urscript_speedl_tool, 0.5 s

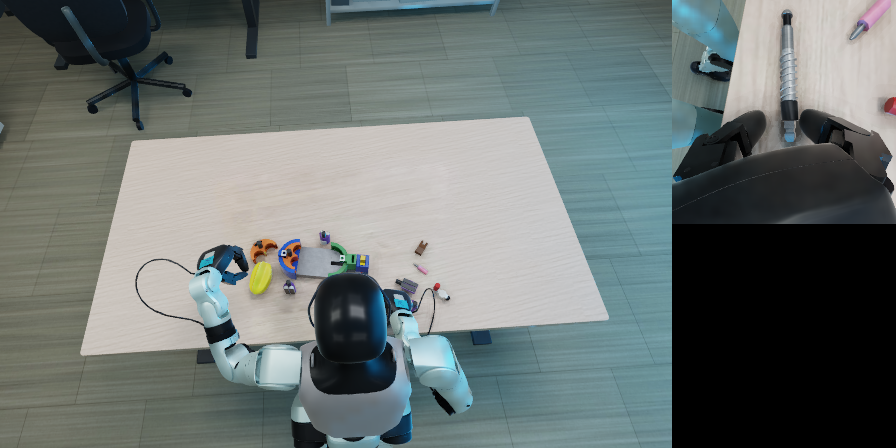R 85 1086 293, -48 87 -12, -22 1 97, 28, tips -11 64 126, -11 99 124, -47 42 56. L -259 931 363, 50 87 -2, 3 0 100, 0, tips 8 75 123, 7 82 124, 46 40 54. Camera 1105, -2 88 47, 100 2 0

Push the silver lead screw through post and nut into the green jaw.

speedl(in_tool([-0.001, -0.001, 0.021, 0.01, 0.02, 0.00]), a=5) # right
rq_move(185) # right
set_thumb([0.000, 0.000, 0.000]) # right
set_index([0.000, 0.000, 0.000]) # right
set_middle([0.000, 0.000, 0.000]) # right
speedl(in_tool([0.000, 0.000, 0.000, 0.00, 0.00, 0.00]), a=5) # left
rq_move(255) # left
set_thumb([0.000, 0.000, 0.000]) # left
set_index([0.000, 0.000, 0.000]) # left
set_middle([0.000, 0.000, 0.000]) # left
